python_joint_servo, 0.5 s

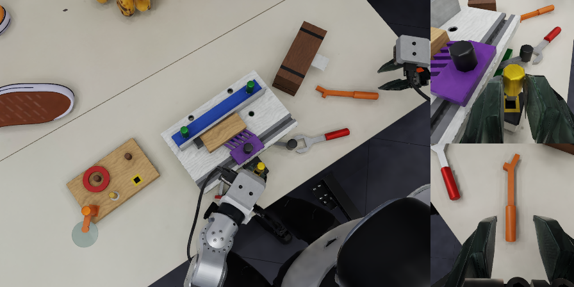R joints 23 -84 -32 10 35 18 77, 206 -339 96, 37 43 -83, 74 -67 -2, 33. L joints -18 45 -25 -46 -41 45 -18, 211 -19 87, 32 -88 -36, -94 -35 1, 15. Camera 164 128 771, 20 -15 -97, -59 -81 1
right.servo_j([0.395, -1.471, -0.550, 0.172, 0.606, 0.314, 1.343])
right.gripper.move(0.033)
left.servo_j([-0.306, 0.779, -0.428, -0.807, -0.713, 0.778, -0.312])
left.gripper.move(0.015)

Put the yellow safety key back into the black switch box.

right.gripper.move(0.034)
left.servo_j([-0.307, 0.779, -0.432, -0.796, -0.703, 0.773, -0.316])
left.gripper.move(0.000)
